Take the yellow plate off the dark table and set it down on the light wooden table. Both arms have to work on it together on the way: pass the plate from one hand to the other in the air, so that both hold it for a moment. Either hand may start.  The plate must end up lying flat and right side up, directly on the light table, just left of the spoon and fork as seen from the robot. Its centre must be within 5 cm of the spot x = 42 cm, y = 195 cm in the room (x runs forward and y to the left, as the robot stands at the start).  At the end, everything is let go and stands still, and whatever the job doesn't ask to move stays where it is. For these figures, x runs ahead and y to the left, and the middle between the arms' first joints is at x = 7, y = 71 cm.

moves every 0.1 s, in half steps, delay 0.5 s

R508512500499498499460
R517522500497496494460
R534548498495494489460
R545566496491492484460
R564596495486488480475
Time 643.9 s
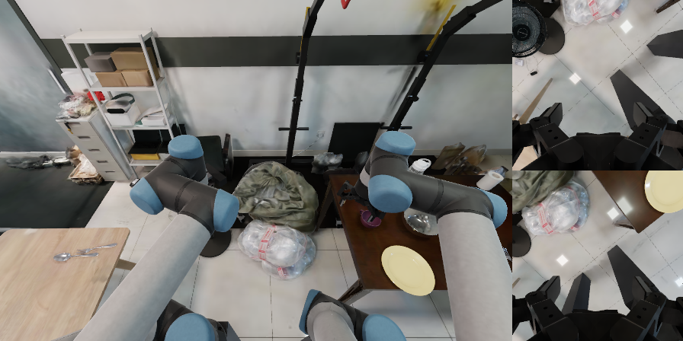C546 R585650343500600499575499434085 L457652343497600497573501432085

R575608495485484476485
R585624494485482473500
R588626494484482471500
R589630492481482471500
R591630491481482471500
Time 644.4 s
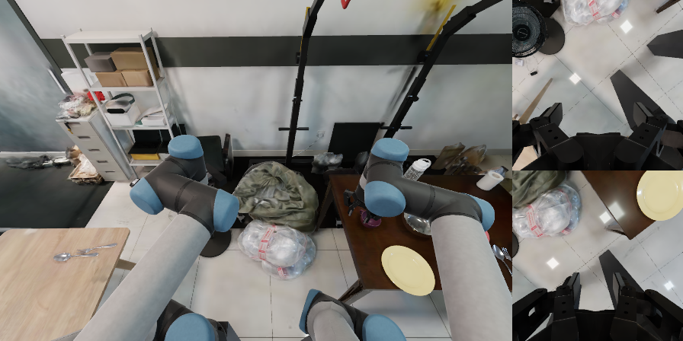C546 R591659343508600496577491437034 L457652343497600497573501432085

R591632491481482471500
R591632491484482471500
R588630491484482471500
R588628491484482471500
R581620489482482473500
